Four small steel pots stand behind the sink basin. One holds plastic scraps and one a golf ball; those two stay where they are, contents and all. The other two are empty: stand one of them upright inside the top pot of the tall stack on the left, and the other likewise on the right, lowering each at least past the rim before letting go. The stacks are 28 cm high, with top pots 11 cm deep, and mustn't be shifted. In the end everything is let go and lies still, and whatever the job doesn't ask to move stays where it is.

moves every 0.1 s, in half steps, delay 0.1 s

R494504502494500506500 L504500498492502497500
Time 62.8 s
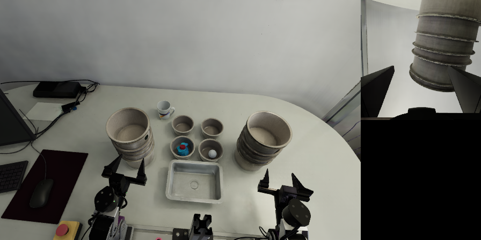C551 R600669325528512595404513526089 L453662338519499598402499519088

R488506503489498511500 L506504496482502495500
R477512508479496518489 L513500491473502490490
R473514510474496524490 L517500489465504487490
R461516515470494526487 L523498492463506487487
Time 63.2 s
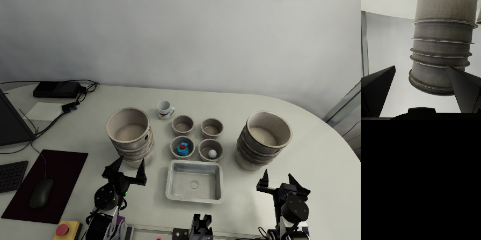C551 R598671326526523594403505525082 L454663336521510597402508520082

R459516517470496526492 L524498496461502487492
R449516522470498526488 L530500502461500487488
R448518524468500524491 L535500507459502489492
R438518529466500523487 L539500515459500491488
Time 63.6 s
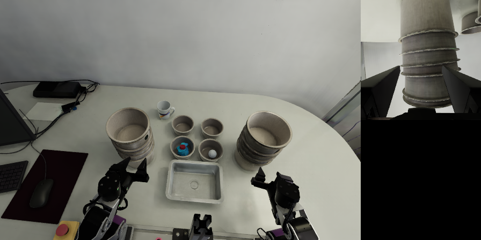C551 R590674329519544588404489526068 L459662336525531592405525517067

R436516531468504522491 L542502523459496491491
R430516535469506518486 L548504530461494493487
R429516537469506516490 L551508536462492495491
R446514528477504510494 L538508527472496498495
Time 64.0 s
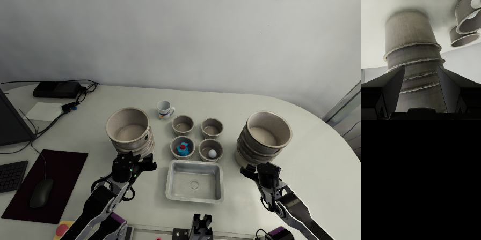C551 R579677334513563577409478534052 L467661340526551582408538506051

R446512530479506508490 L538512531476494500491
R438514535479510510490 L545514537474490498491
R441512537481508507494 L547516537474492500495
R443518540479510508495 L547522541474492500495
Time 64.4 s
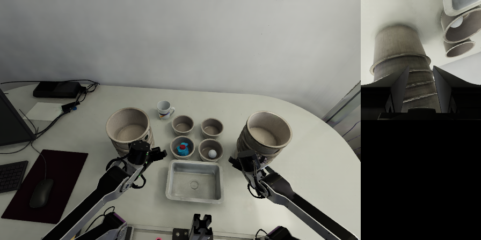C551 R568679340512574567414475544040 L476662346525563574409542495041

R441518545479514510500 L550524546472488498495
R441518545479512508500 L547526545474488500500
R445522548479512508500 L548530549474490502500
R448524552481514509500 L548534551474488500500
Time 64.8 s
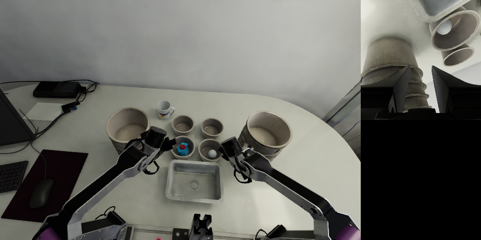C551 R559681347513582555420476555036 L484665355521573565412543480036

R452524554481514509500 L546536553474488500500
R462524555481514507500 L540542555474486502500
R468524561481516509500 L537542559476484500500
R473524562481516509500 L532544558476486500500
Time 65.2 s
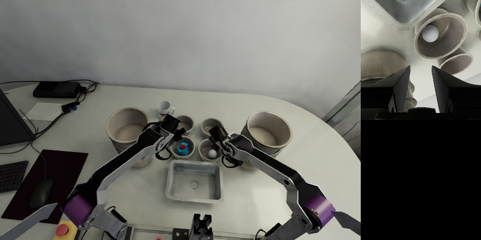C551 R551685356513589543428478566036 L493670364518582554415541466036

R481526566483516511500 L523546560476486500500
R487526569483518513500 L517548565476484498500
R495526567483518511500 L513548565476482498500
R503524566485518513500 L505550566478482498500
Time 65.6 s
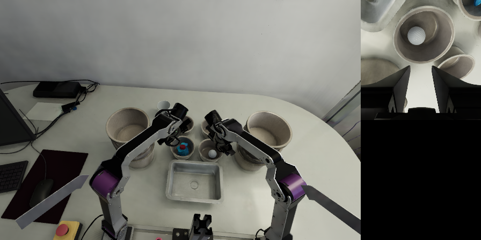C551 R547688368509595531438481576036 L498677375515589543421537452036

R507524566485518515500 L501552568478484496500
R513524569487518515500 L495554569478484496500
R515524563489516513500 L491552561480484496500
R516524549491514513500 L488548551484488495500
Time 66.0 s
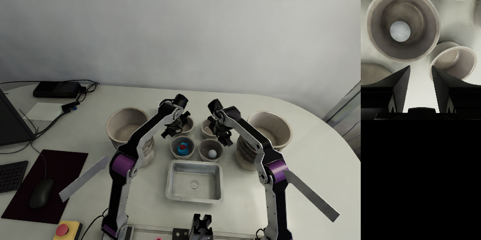C551 R548691379503598522449483584036 L499685387515594532428533439036

R513520537493510511500 L489540541488490497500
R512516531495508508500 L488532533490492499500
R508512525494508506500 L492528525490494499500
R505510518496506504500 L491522517492496499500
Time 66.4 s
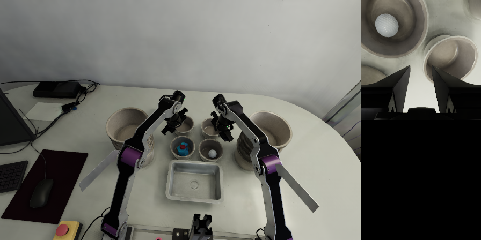C551 R551694386498598517456484588036 L498691395517595526433530432036

R503508514498504504500 L491520513494496498500
R503508510498504504500 L491518511494496498500
R503508512498504506500 L491520511494496500500
R503508510496502506500 L491520511494496500500
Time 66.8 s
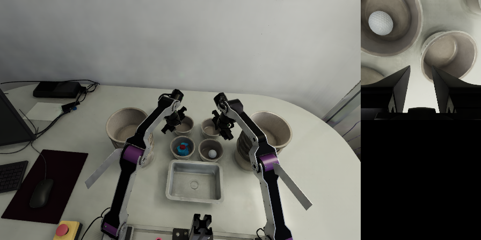C551 R552695389496599516459484590036 L497693397518595524435530430036

R505508510496504504500 L493520511494496498500
R505508510 L493518509
R500508506 L492514505
R498506502 L494510500
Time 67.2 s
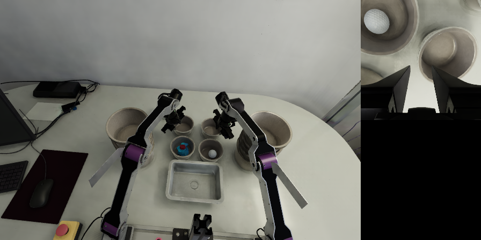C551 R553696390495599515461484591036 L496695399519596522437529428036

L496508498
L494508498
L494508498
L496508498
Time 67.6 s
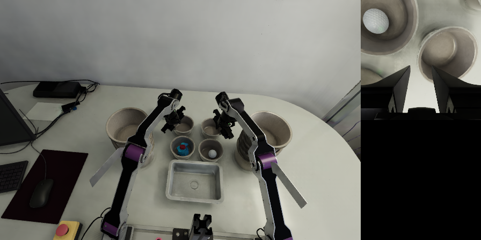C551 R553696391494599515461484591036 L496695399519596522437529428036

L498504498
hold
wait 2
R502516500496500500500 L498516502498500502500
R504528502494500498500 L496530502494500504500
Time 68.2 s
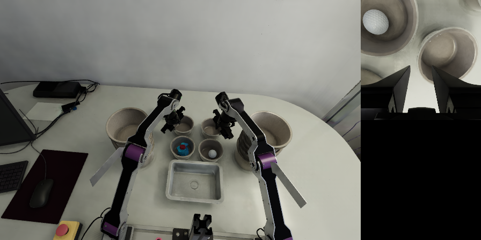C551 R552697391494599515461484591036 L496696399518596521437528428036

R504530502494500498500 L496532502494500504500
R502528502496500498500 L498530502496500504500
R502522504496500498500 L498522504498500504500
R500520506 L500520504
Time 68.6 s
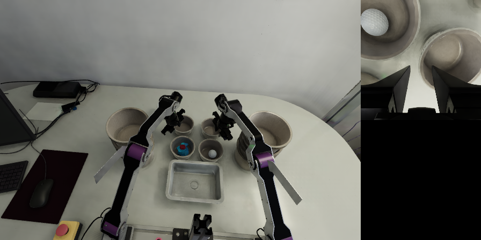C551 R553701391495599511462488591036 L495701399516597518436524427036

R500518504 L502520504498502502500
R500514504498500498500 L502516502
R500512506 L502514504498500502500
R500514506 L502514504
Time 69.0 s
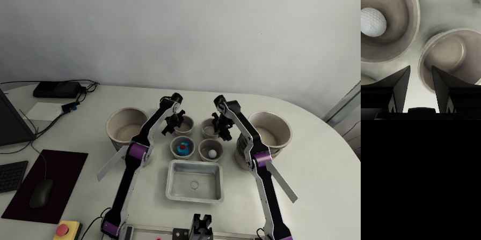C551 R553704391495599509462490592036 L496704400516597517436523427036

R500514504498500498500 L502514502498500504500
R500508504500500498464 L502512500498502504464
R500504502500500498464 L502506500498502502464
R500502502500500498478 L502504500500500500478
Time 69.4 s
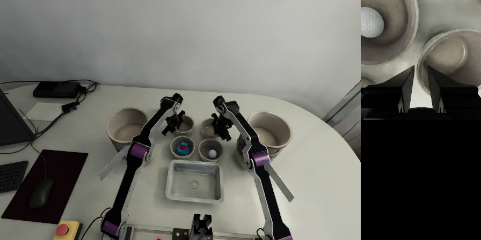C551 R553706392495600508462491592013 L495706401514598516436521426013

hold
hold
hold
hold
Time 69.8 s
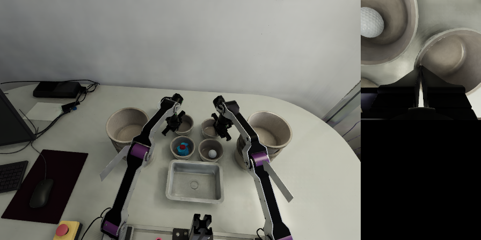C551 R553706392495600508462491592002 L495706401514598515436521426004

R500480498502500500499 L502480500
R498458494504500500499 L502458496
R489428491508502501499 L505424490504496500496
R481398491516502503499 L511392491510492497496
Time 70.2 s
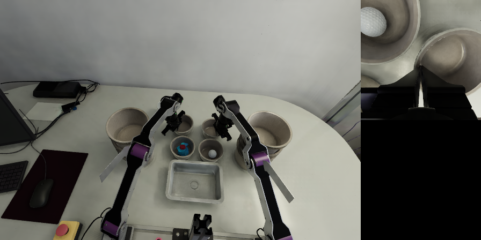C551 R553704391496600508463492592002 L495704399513598514436519425004

R477382488520502504499 L513372487514492495496
R479376486522502504499 L511370483516492493496
R489378483522502504499 L498374478514490495496
R493378481522504504499 L490378475514488495496
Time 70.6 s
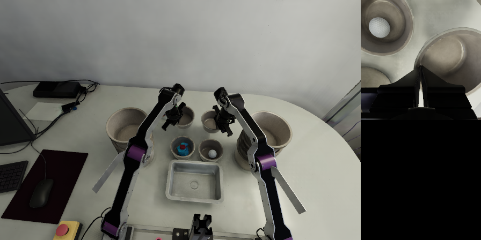C551 R550685389495598519465480592002 L496684396514597520442525423004

R504380476520506504499 L484380473514490495496
R510382475520504504499 L478382470514490495496
R520386472520504504499 L468386468514490495496
R526394472518506505499 L459390467514492495496
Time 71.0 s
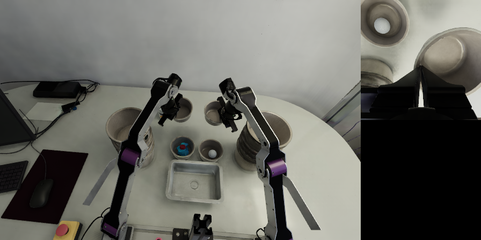C551 R550665385493595530468469590002 L493664390515595527448531421004

R526412474514506505499 L462412473512492497496
R526432478510504503499 L465432483510492497496
R515458489506502502499 L481464489506496498496
R506476496 L490484497
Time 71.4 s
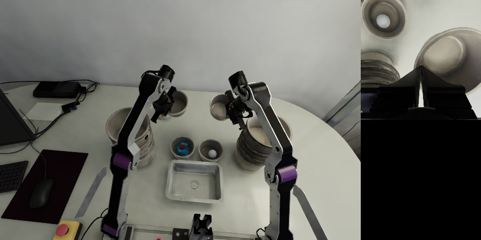C551 R554652381493593537472463588002 L487650386516593533451536421004

R502488500 L496492498
R502494500 L498494500
R502494500 L498494502
L498494502
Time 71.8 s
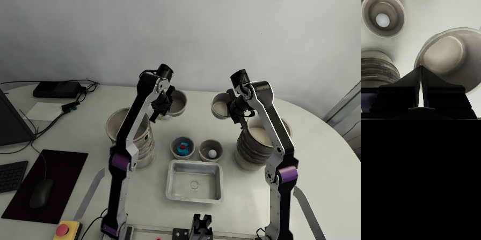C551 R555650380492592538472462588002 L486649385516593533452537421004

L498496500
hold
hold
hold
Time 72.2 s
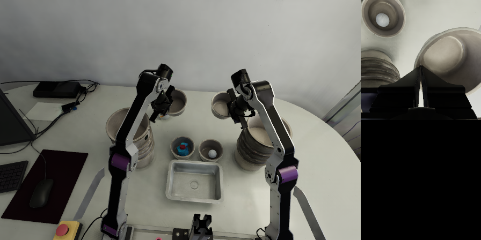C551 R555650380492592538472461588002 L486649385516593534452537421004

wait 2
R511480489504502502499 L485480491502498500496
R521460480508504503499 L471460482504498498496
R541428465510508505499 L445434466508494497496
R557410454513510507499 L428416455510492495496
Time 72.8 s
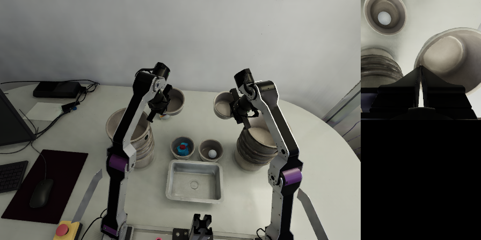C551 R558646378493592540474460588002 L482645384516592536454539420004

R560424449510510505499 L428428451506494498496
R559442453508510503499 L435448457504494500496
R553460454502508502499 L443462460502494500496
R538476467 L460476471
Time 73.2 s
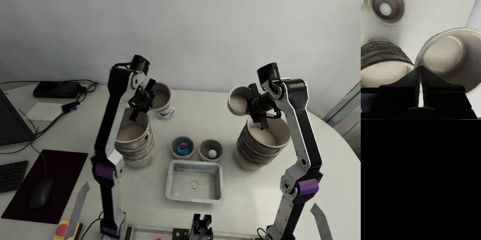C551 R569634370493589545481454587002 L469632376515590541459543420004

R540484469500506500499 L456486469498496502496
R547490464498506500499 L447494464496496502496
R561490457498508500499 L435492457496494502496
R542490469498506500499 L455492467
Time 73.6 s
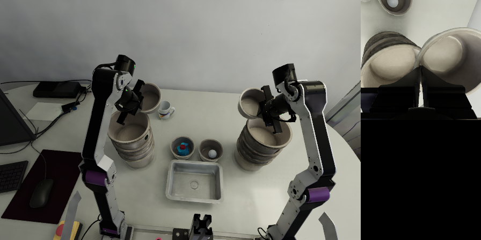C551 R578631363495590544485456588002 L459629370512591541461542418004

R542496467498508498499 L457500465496494502496
R545502464496508498499 L449508462494494504496
R548500466496508498499 L447508464494494504496
R544508467492508499499 L451514468492494505496
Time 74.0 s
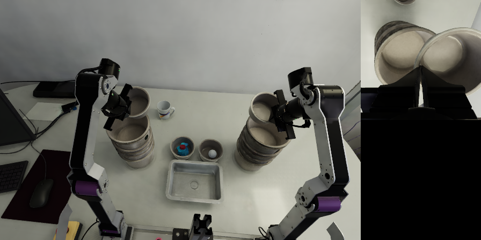C551 R587631357499591542489459590002 L449629364509592539464539416004

R541520465488506501499 L451526468488494505496
R532538472482506501499 L462542473480496503496
R521548482478504502499 L475550482476498502496
R508564493474502502499 L489566493474500502496
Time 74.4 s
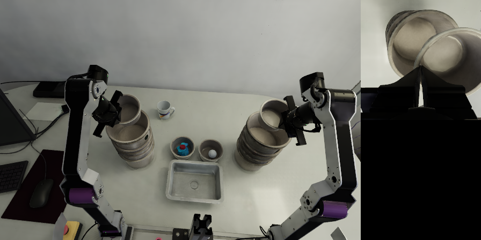C551 R594635351501594534493466594002 L441634359505594533466532412004

R502576502472500502499 L498578500472500502496
R500568506476500502499 L500568504476500502496
R501564508482500501499 L502566504480502501496
R501560508488500501499 L504562506486502501496
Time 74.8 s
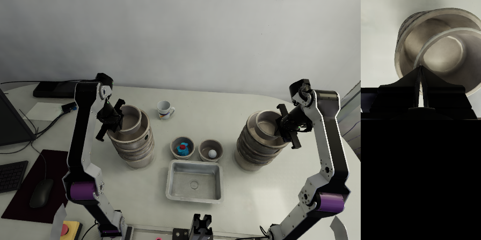C551 R594647351499598519494481598002 L440646358504598518467519408004

R498554504488500501499 L504558504488502501496
R498536502492500501499 L504540500490502501496
R500530504494500500499 L504532498492502501496
R500528504 L504532500494502500496
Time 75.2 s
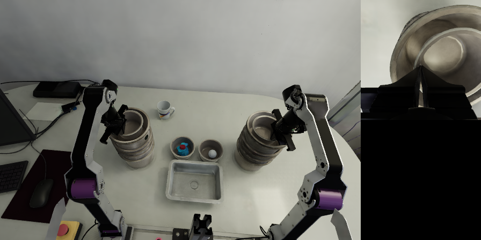C551 R594655352499599513494487599002 L440655359504599513466514407004

R500526504496500498499 L504530502
R500524502 L504526500
R498522504496498500499 L504522500496502500496
R500514502 L504514498
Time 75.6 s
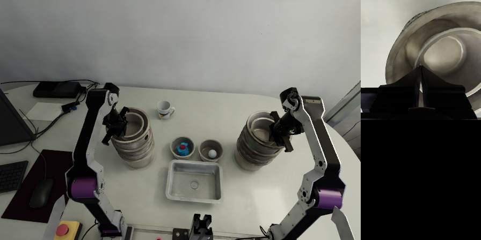C551 R595659352499599510494490599002 L440659360504599512466512407004

R498512502 L504514498
R498516502 L504516500
R498518502 L504518498
R498514500 L504512498
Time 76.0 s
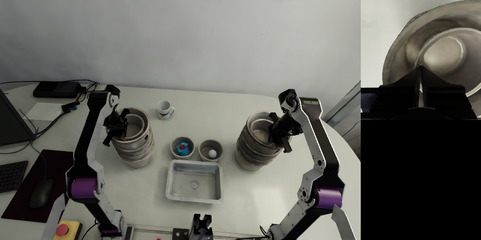C551 R595661352499600509494491599002 L440662360504599511466512407004

R498508500 L504506498
L504502498
L504502498
L504502500
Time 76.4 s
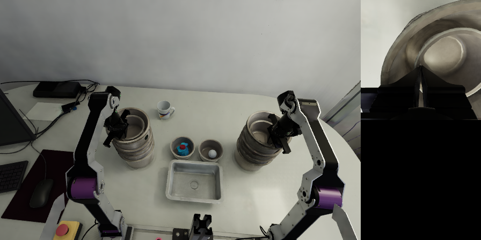C551 R595663352499600509494491599002 L440663360504599511466511407004

hold
hold
hold
hold
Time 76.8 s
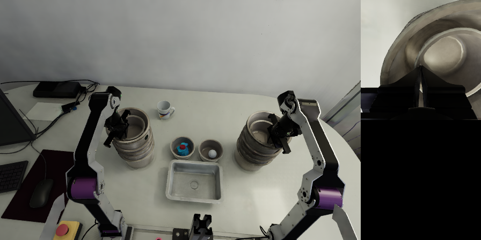C551 R595663352499600509494491599002 L440663360504599510466511407004

R500498502500500500514 L502500502498500500514
R500498504500500500510 L502498504498500500507
R500486504500500500510 L502486502500500500508
R500476502 L500474500
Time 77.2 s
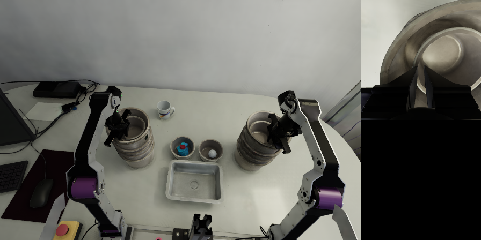C551 R595662353499599510494490599011 L441663360504599511465511407013

R500458500504500500509 L500456500506498500509
R500448502508500499508 L500442502510498499508
R498428496516500499529 L500424498516500499530
R497414492520500499526 L501408492522500498526
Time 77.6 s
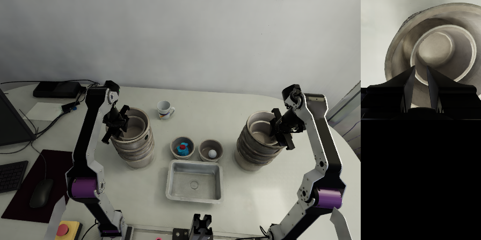C551 R595653353499599515494485599025 L441655360504599514466515407026

R498408470524500498529 L498404472526498500527
R496410452526500498517 L497404454528498498515
R494436446518500499509 L496430450520500499508
R495458454512500499500 L495454456514500499500
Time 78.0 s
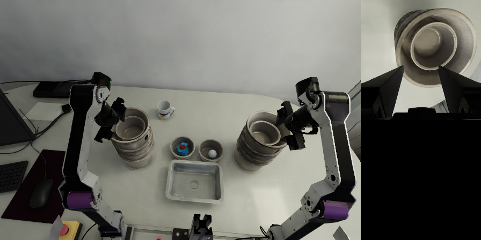C551 R594638348501595530493470595058 L441638355504595529466529411059

R496484472 L496480474
R499498486 L497492488
R500504494 L500500494
R500506496 L500502496
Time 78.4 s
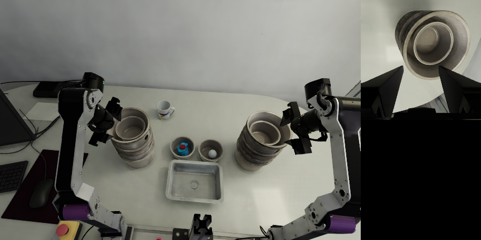C551 R594633344502594535493465593059 L441633351504594535465534413059

R498506496
R498506496
R500504498
hold
